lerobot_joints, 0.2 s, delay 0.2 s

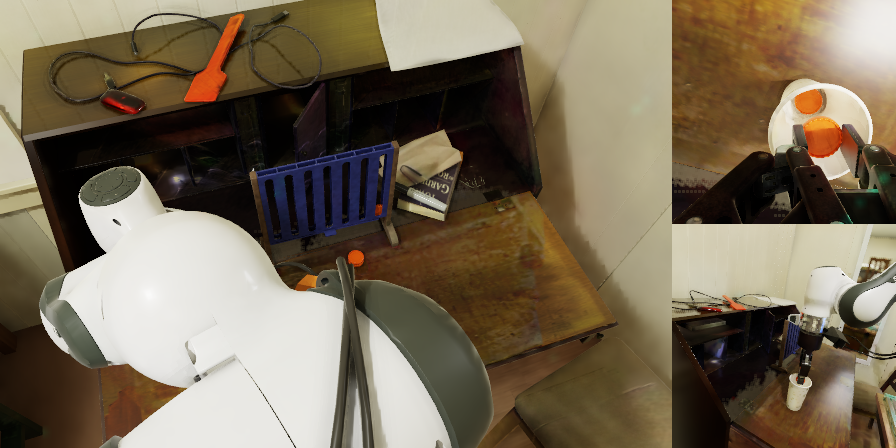R joints 24 -5 -10 -145 -2 140 1, 437 117 118, 0 0 -100, -27 96 0, 30. Camera -4 4 908, 55 -20 -81, -34 -94 0
{"j1.pos": 24.3, "j2.pos": -4.9, "j3.pos": -9.5, "j4.pos": -145.1, "j5.pos": -2.0, "j6.pos": 140.5, "j7.pos": 1.3, "grip.pos": 34}

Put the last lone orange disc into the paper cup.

{"j1.pos": 23.8, "j2.pos": -7.5, "j3.pos": -9.9, "j4.pos": -144.8, "j5.pos": -2.6, "j6.pos": 137.7, "j7.pos": 1.4, "grip.pos": 79}
